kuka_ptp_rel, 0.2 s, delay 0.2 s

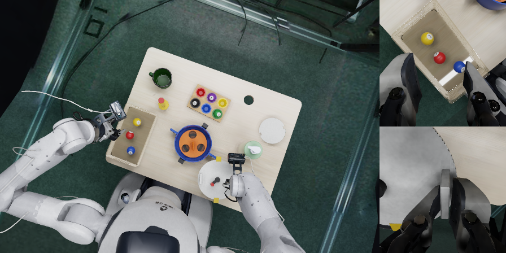R joints -118 68 98 -130 62 15 33, 285 -239 140, 0 0 -100, 28 -96 0, 9. L joints 127 -9 -138 -130 -11 -5 -70, 342 272 297, 37 -40 -84, -62 -78 10, 45. Camera 334 -13 1535, 8 3 -100, 34 -94 0

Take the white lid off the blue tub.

R: PTP_REL {A1 1.90, A2 -2.84, A3 -6.16, A4 -0.70, A5 -5.49, A6 -2.42, A7 -0.31}
R: GRIP(0.0)
L: PTP_REL {A1 0.86, A2 8.33, A3 1.11, A4 -0.29, A5 -3.63, A6 3.22, A7 4.94}
L: GRIP(34.7)
